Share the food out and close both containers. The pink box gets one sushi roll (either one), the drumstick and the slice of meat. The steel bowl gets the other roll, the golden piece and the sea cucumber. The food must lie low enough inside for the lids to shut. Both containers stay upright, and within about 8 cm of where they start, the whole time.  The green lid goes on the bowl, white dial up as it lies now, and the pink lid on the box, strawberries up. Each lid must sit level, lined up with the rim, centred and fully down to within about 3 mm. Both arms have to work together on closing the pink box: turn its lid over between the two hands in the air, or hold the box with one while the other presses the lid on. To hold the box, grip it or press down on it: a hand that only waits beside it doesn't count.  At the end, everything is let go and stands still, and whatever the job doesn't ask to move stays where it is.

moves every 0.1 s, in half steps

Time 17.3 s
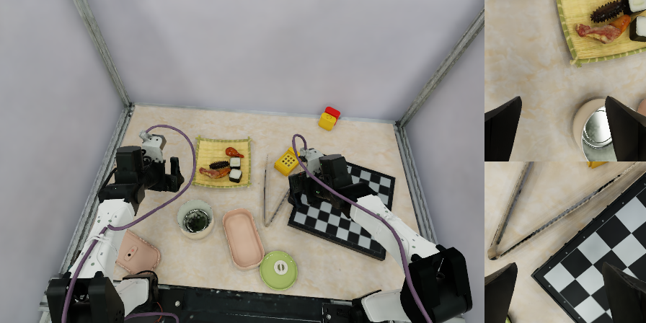C558 R558712349464577553590514542087 L453699357532564569595481474086

R529484490500510498500 L511506509497518512492
R561470480502520496500 L521512519496538526492
R590452470501530492500 L532518530493560541484
R608438464505536492500 L541506541495578550489
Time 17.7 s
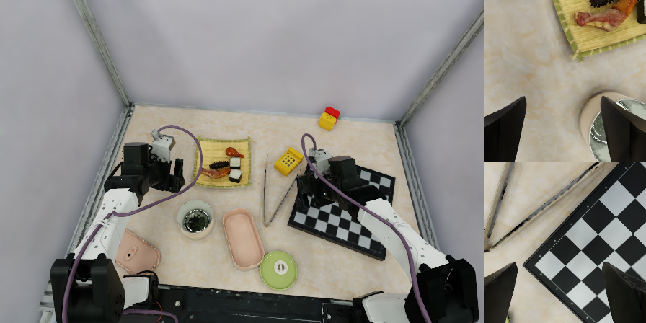C558 R566708346470577556593512534087 L456704359535573559591488461073

R612434462503538490500 L543498543500588554482
R611444458501540490500 L541500539500592558489
R613450454497540490500 L538508533496594560482
R611446456497540490500 L536514530494594561489
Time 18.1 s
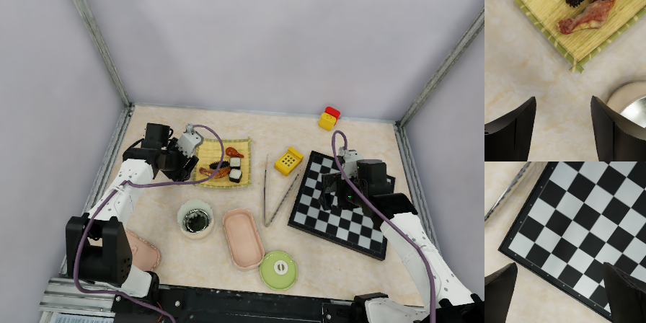C558 R583700340484577562598507516087 L463706367536583542567507427052

R606440461499538490500 L532514528494598553491
R600434465503536490500 L528514522493600545500
R584438472505530492500 L525512520493604537500
R572446475503524492500 L529512518490608531500
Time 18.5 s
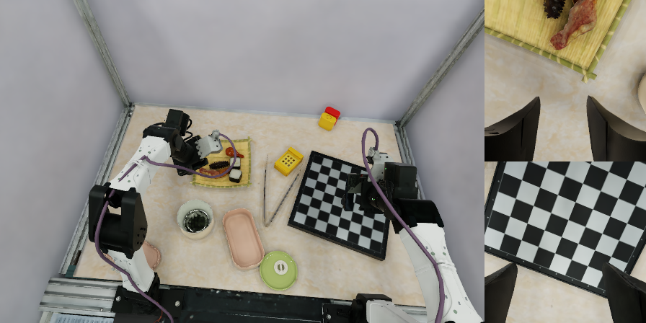C558 R598694335499578563600504497087 L468710373532592522526514404048

R545460485504514494500 L533512516488610527500
R524470494504506494500 L537514511486610525500
R510476499504502496500 L532512502484604523500
R506476502506500496500 L528510496483596521500
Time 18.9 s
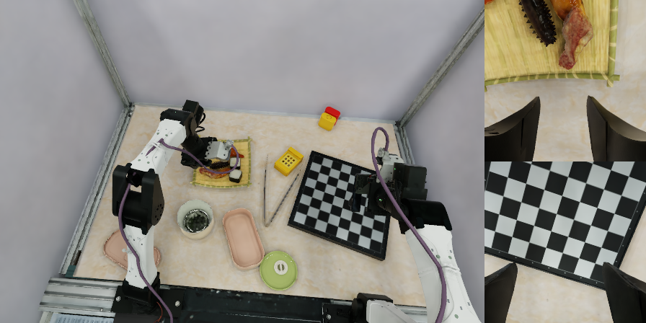C558 R601692333502579561600503493087 L474714379527596504477510403048

R506474504508500495500 L519504489485580519500
R506472506508500495500 L513500485485568515500
R506474506508500495500 L507496479489546511500
R504480506506500498500 L502492478490530507500
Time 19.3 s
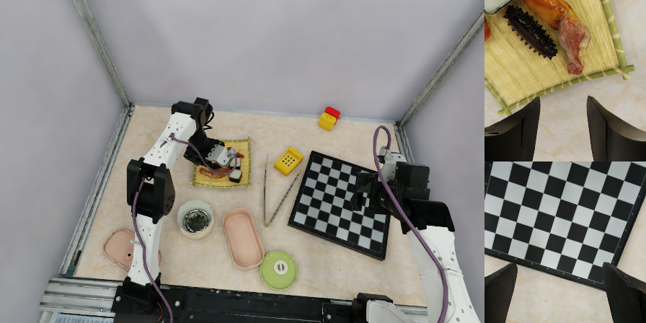C558 R601690333503578563600502493087 L477715381521598495451506413048

R502492502 L500492476490516505500
L501492482492510503500
L503490486494508500500
L505492488496508500500
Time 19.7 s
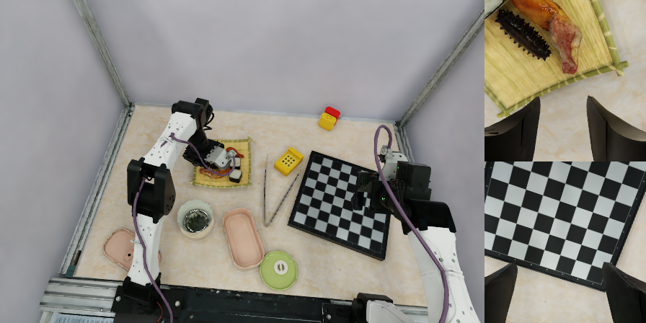C558 R602689334503577564600501493087 L476715380519598492447503416048

L505494488496506500500
L503498492
L502498496
hold
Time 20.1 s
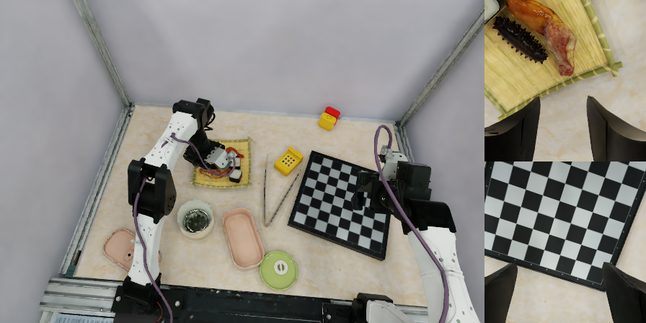C558 R602689334503577564600501493087 L477714378518598490444502417048

hold
hold
hold
L504528500496498500493
L508554497494498500493
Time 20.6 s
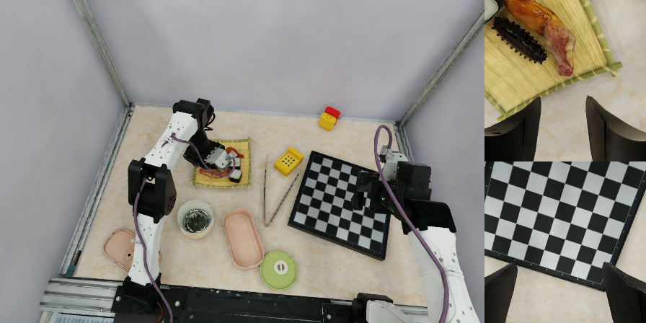C558 R602689334503577564600501493087 L477715378518598489444501417043

L512572497494498500495
L512582493494498500500
L514572497
L512560501
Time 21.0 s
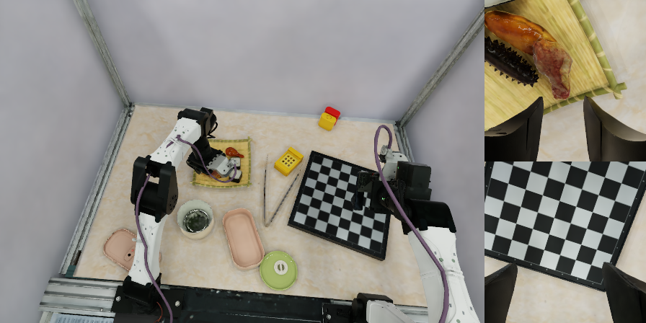C558 R602689334503577564600501493087 L478725377517597485443497418041

L512548503
L510546503
L508534501
L508526499
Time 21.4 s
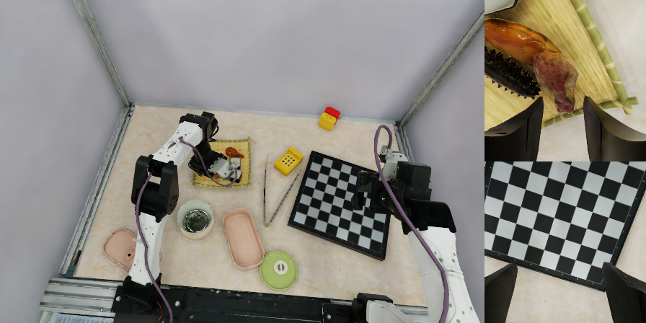C558 R602689334503577564600501493087 L478729377517598487443499418041

L506518498
L504514496
L503514492
L503514492
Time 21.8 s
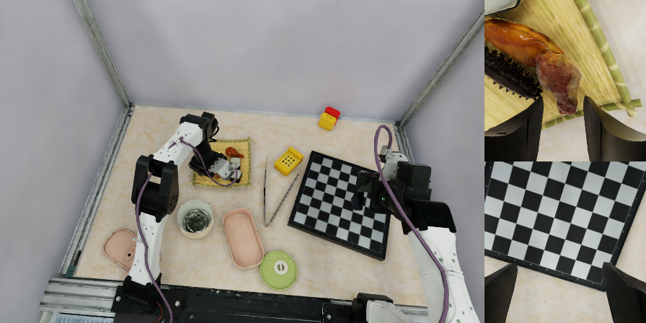C558 R602689334503577564600501493087 L479730378517598487444499417041

L503512492
L504506496
hold
hold
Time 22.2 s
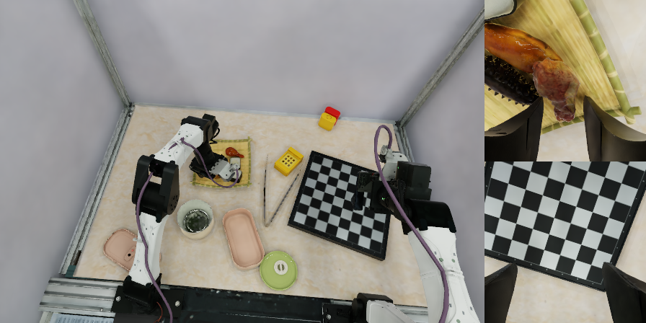C558 R602689334503577564600501493087 L479732377517598487445499417041

hold
hold
L500498498500500500460
L500498500500500500460
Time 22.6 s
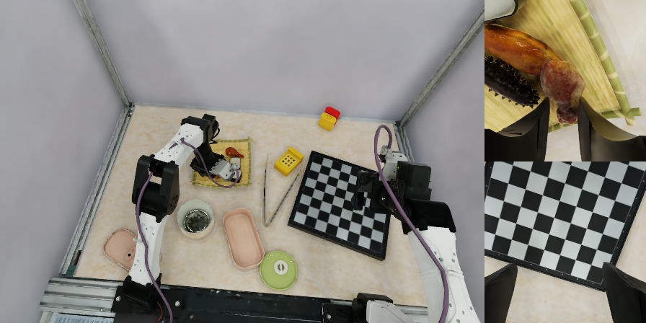C558 R602689334503577564600501493087 L479732377518598487445499417028

L500498500500500500473
L500498500500500500474
L500498500500500500474
L500458500502500500490
L498420498504500498490
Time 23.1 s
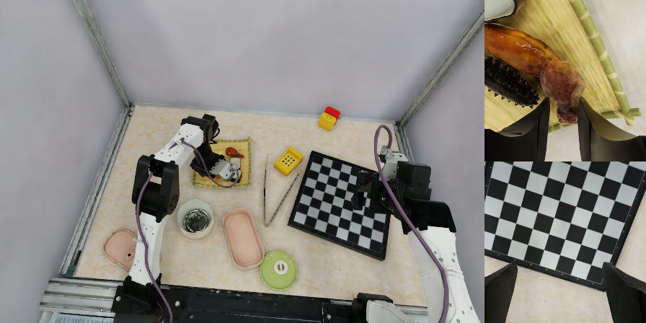C558 R602689334503577564600501493087 L479731377518597486445498417028

L508382477504496500490
L519354459504492502490
L540366409501482508490
L557386372497476512490
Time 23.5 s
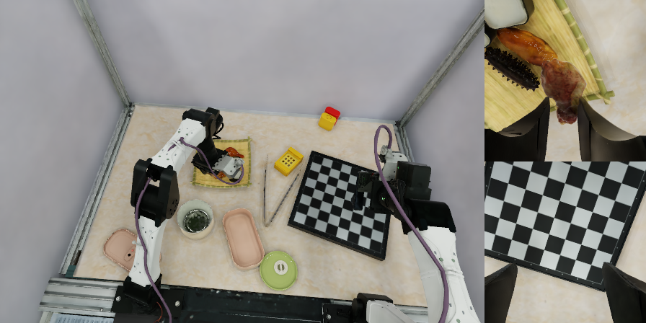C558 R602689334503577564600501493087 L482720373517598486447497415028

L563418345493468517490
L559446336487462521490
L551468344490456525490
L548478352492452525490
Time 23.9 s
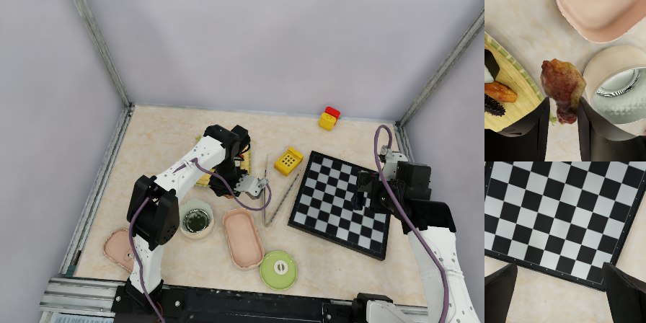C558 R602689334503577564600501493087 L497711344511597480458486410028

L548488354498452526490
L554490360504452524490
L559498364508452522490
L563504367511450519490
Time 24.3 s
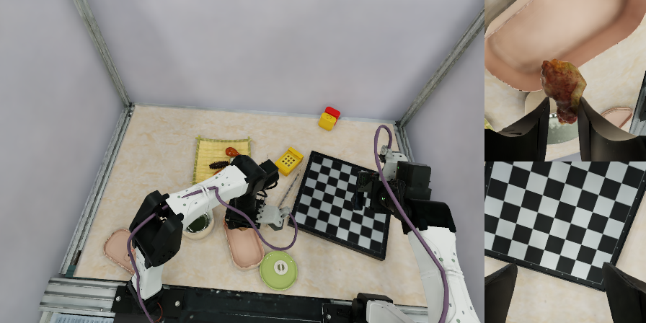C558 R602689334503577564600501493087 L506712319500597476475477406028

L555526392511454515490
L546544415513458513490
L529570458512466505490
L519588491512476501490
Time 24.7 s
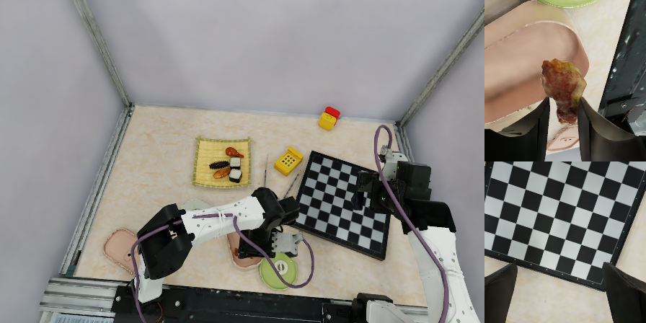C558 R602689334503577564600501493087 L512720302494597476490476403028

L515588511512484497490
L519580519512490495490
L521564519512494493490
L519554517512496495490
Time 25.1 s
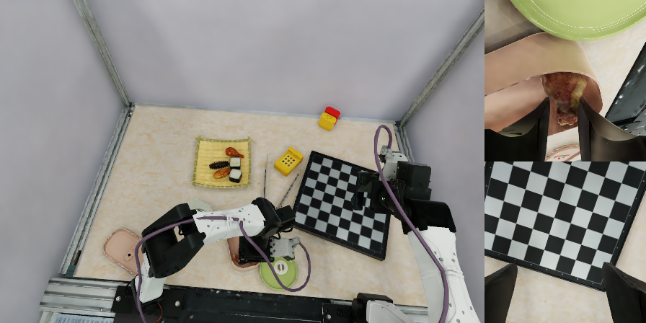C558 R602689334503577564600501493087 L512731301495597477496477403028

L515534517512498495490
L513520515510500497490
L509510515510500497490
L507508516508500499490
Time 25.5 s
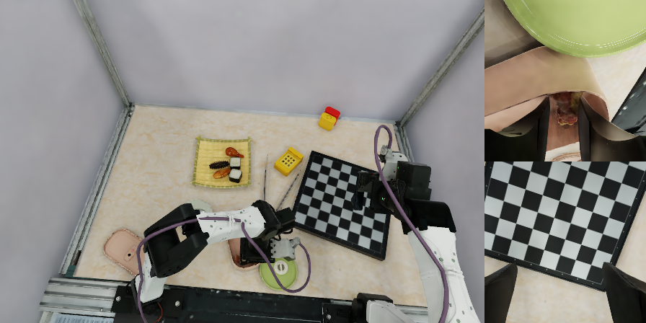C558 R602689334503577564600501493087 L513734301497598478496478403028

L505506514508500499490
L503506514508500499490
L503506512506500500490
L501504508
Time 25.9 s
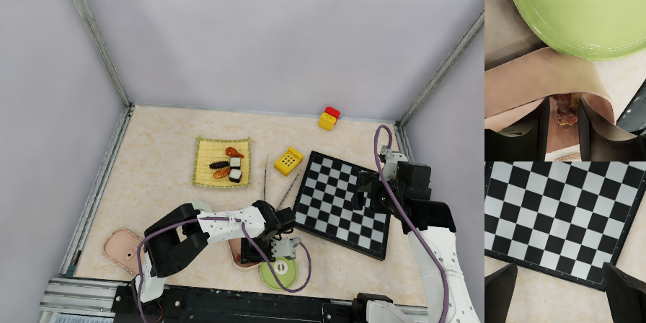C558 R602689334503577564600501493087 L514734303498598481496481402028

L500502504
hold
hold
hold
L500500500500500500514
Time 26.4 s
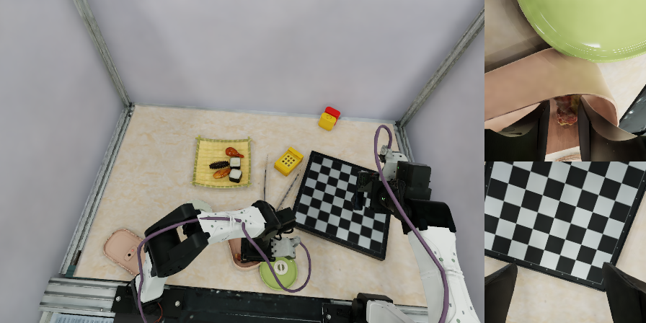C558 R602689334503577564600501493087 L514735303497598481496481402028

L498500500500500500512
L500500500500500500511
hold
hold
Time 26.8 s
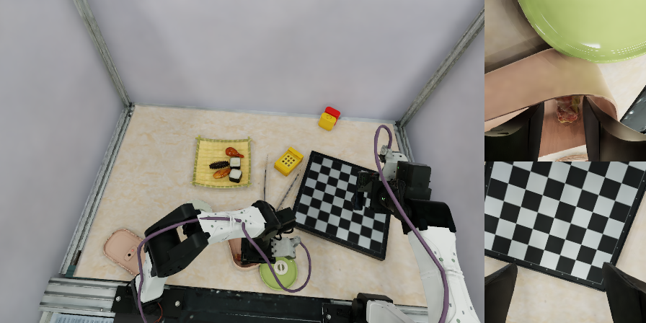C558 R602689334503577564600501493087 L514735303498598482496481402039

hold
L498460498
L498422498
L497378508
L497340518
L479350566507494489500
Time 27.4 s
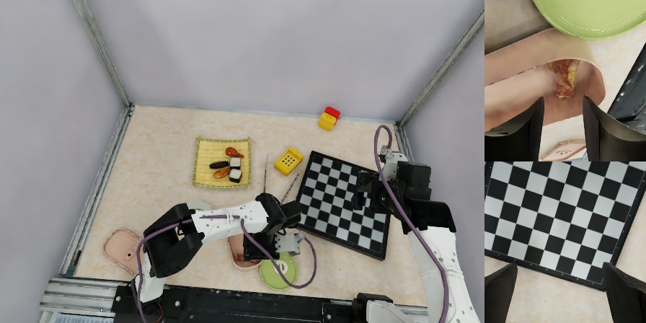C558 R602689334503577564600501493087 L516723305498598482496482402039

L453378604509488487500
L430420643511482487500
L427446659511482487500
L439460661515488483504
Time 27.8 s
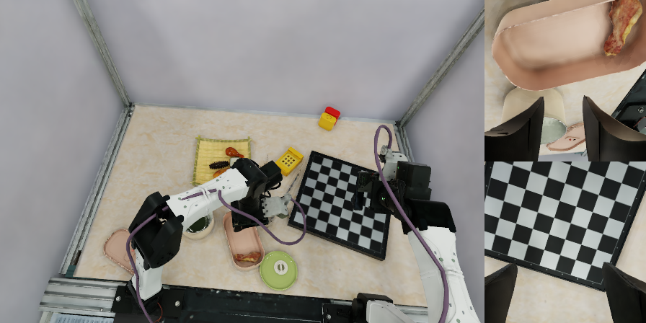C558 R602689334503577564600501493087 L508713323504599485509485402039

L449470660515492481500
L453490662517494485500
L453504664517494487500
L457514665519494487500
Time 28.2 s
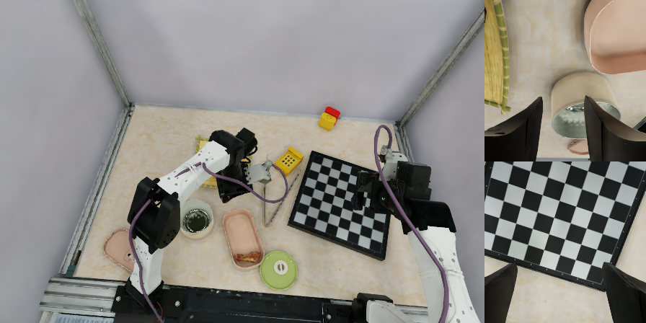C558 R602689334503577564600501493087 L498712346511599492518490402042

L462516671523492486500
L464518675527492486500
L464520673527490486500
L470528650525492488500
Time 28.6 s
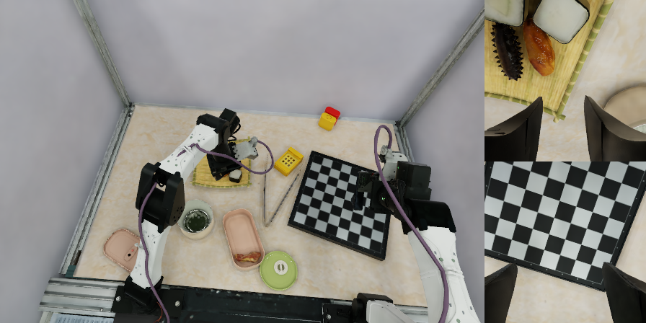C558 R602689334503577564600501493087 L490719373516599502528497404042

L479534628523494488500
L494538583517500491500
L508534556516504493500
L515526539516506493500
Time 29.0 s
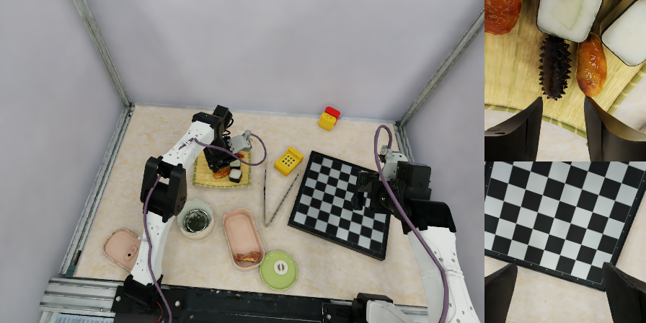C558 R602689334503577564600501493087 L487727383517598506531500405042

L514524529512506493500
L510530521508504495500
L510530521508504495500
L507522518506504496500
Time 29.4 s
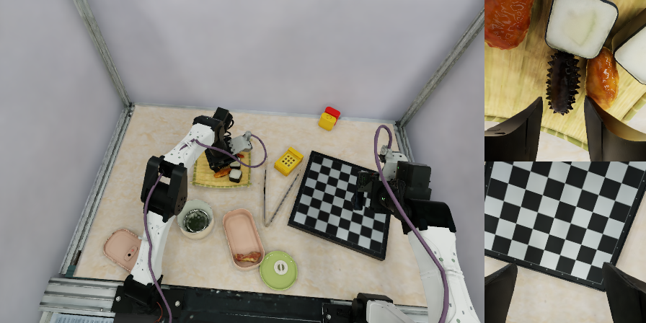C558 R602689334503577564600501493087 L488731386518598509531503405042

L505518514504504496500
L505508512504504498500
L505500510504504496500
L503498510504504496500
